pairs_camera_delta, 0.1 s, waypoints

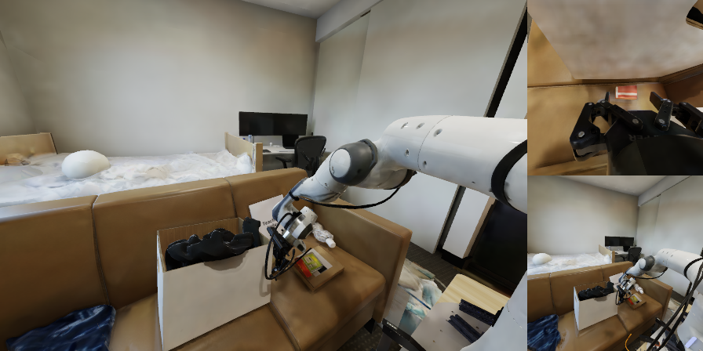R 17 438 859, -60 79 11, -41 -42 81, 89. Camera 736, 1 -96 -29

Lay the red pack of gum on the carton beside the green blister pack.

position x=-1 y=+6 z=+7 rotation rx=+0.9 ry=-0.8 rz=-1.6
